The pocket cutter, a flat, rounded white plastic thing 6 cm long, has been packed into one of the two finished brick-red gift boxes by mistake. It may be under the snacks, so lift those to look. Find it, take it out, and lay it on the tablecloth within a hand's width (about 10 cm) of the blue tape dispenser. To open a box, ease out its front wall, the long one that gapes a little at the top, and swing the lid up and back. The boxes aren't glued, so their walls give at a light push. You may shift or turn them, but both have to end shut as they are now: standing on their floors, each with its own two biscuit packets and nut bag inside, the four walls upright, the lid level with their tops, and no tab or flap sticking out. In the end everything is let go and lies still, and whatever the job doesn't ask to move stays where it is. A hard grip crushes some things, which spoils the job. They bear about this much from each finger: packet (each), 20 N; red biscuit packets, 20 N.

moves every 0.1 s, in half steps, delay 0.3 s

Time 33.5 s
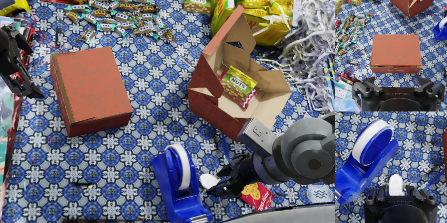C558 R578711329481598511554501584047e646565339 L485682368552583518537498407101e419569281

R533404485500500502508
R572418478502508502513
R606456477502514502509e620456390
R627480467498516502513e624470370
R631486473500516502509
R578500485500512500506
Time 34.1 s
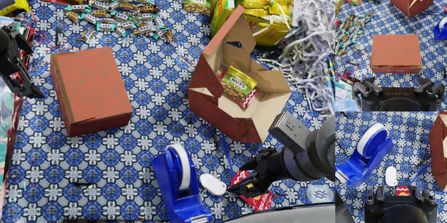C558 R589698327480597513556501583058e657553328 L485682368552583518537498407101e419569281

R522512496500506500500
R498510502e510518499
R498504500e508512497
hold
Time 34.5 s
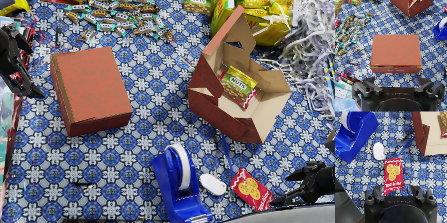C558 R608696323481597514562501578069e673548309 L485682368552583518537498407101e419569281

hold
hold
hold
R475546510498498498500
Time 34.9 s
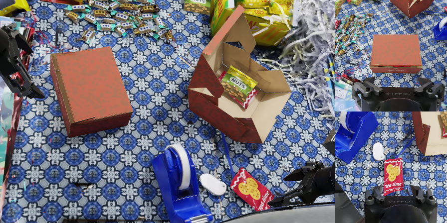C558 R608697323480597514562501578069e674552310 L485682368552583518537498407101e419569281

R452592522
R463576515
R486542505
R496518504500498500495
R500510504500498500495
R500504504500500500492e504506498
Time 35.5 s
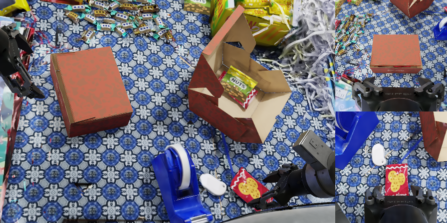C558 R602710325481597513562502579069e671565320 L485682368552583518537498407101e419569281

R500502502500500500492e504506496
R500500502500500500492
R502500502500500500492
R502500502500500500492
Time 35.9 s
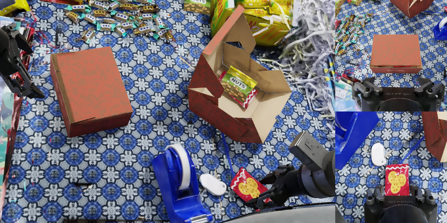C558 R601712326481597513561502579062e670567322 L485682368552583518537498407101e419569281

R502500502500500500494
R502500502500500500495
R502500502500500500495
R510452495500500498506
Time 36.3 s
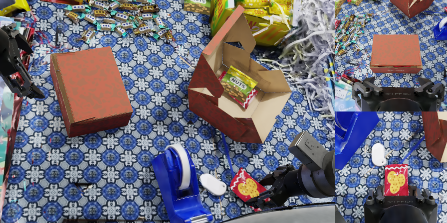C558 R601712326481597512561502579056e671566321 L485682368552583518537498407101e419569281

R521404488
R513382485
R513384489e530404386
R509406515502500504500e501410420
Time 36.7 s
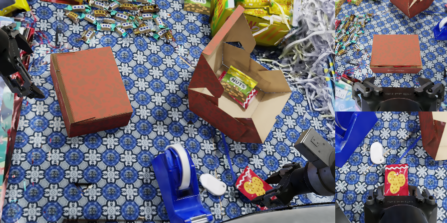C558 R604706325483598512561501579056e673561316 L485682368552583518537498407101e419569281

R503424536
R502456572500496502500
R494478598496494504500
R492494620496496504500e448484568
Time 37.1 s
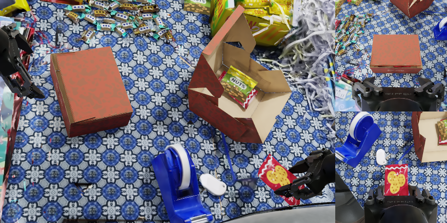C558 R606685325480597511561503579056e677544299 L485682368552583518537498407101e419569281

R487500625496494504500e435486583
R489504626496494502500
R487506625496496504500
R485506625494496503500
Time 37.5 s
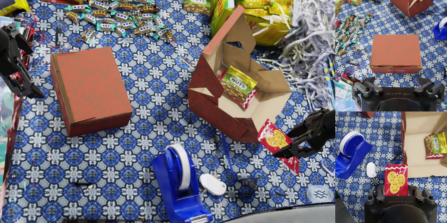C558 R604681344476597507558509581056e670539305 L485682368552583518537498407101e419569281

R487506627494494503500e433520577
R481510587
R476518542
R479514506
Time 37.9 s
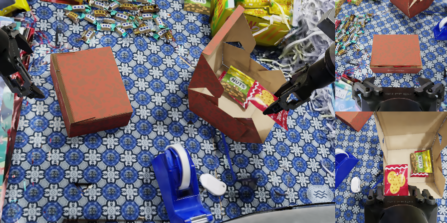C558 R601681368473596501554515583056e659541320 L485682368552583518537498407101e419569281

R492504499e485498509
Re490494503
hold
R496500498
